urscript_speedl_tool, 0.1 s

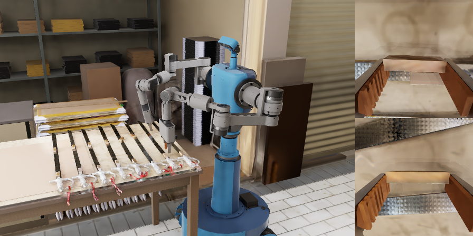R -167 775 1966, 18 97 18, 19 15 -97, 48. L -51 768 1628, 2 100 1, 34 0 -94, 44. Camera 806, 0 34 94, 100 0 0

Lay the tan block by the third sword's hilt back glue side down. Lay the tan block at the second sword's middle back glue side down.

speedl(in_tool([-0.016, 0.005, -0.015, 0.26, -0.43, -0.03]), a=5) # right
rq_move(97) # right
speedl(in_tool([-0.053, 0.010, -0.008, 0.00, -0.52, 0.01]), a=5) # left
rq_move(104) # left
